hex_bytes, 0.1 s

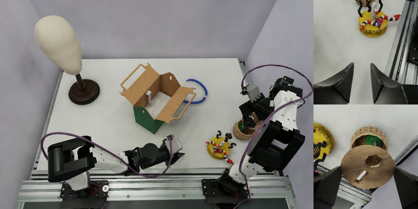R 440 811 427, -21 94 26, 83 4 55, 89. L 112 844 292, 90 21 38, 39 1 -92, 30. Camera 952, 1 85 53, 100 -1 0

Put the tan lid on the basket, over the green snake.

8018058037FF8047E43A1800800800800800800B00
